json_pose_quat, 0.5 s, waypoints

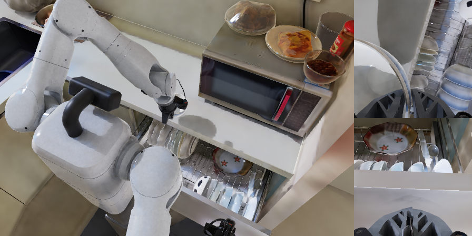R 116 -412 -95, 74 1 -67, 1 -100 0, 0. L 355 -36 79, 24 -3 -97, -93 -28 -23, 6. Camera -205 -362 951, 52 28 -81, 47 -88 0
{"right": {"position": [0.116, -0.412, -0.095], "rotation": [0.002, -0.914, -0.002, -0.406], "gripper": 0.000}, "left": {"position": [0.355, -0.036, 0.079], "rotation": [0.062, -0.792, 0.597, -0.108], "gripper": 0.006}}

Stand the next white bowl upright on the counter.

{"left": {"position": [0.458, 0.105, 0.072], "rotation": [0.121, -0.867, 0.479, -0.068], "gripper": 0.000}}
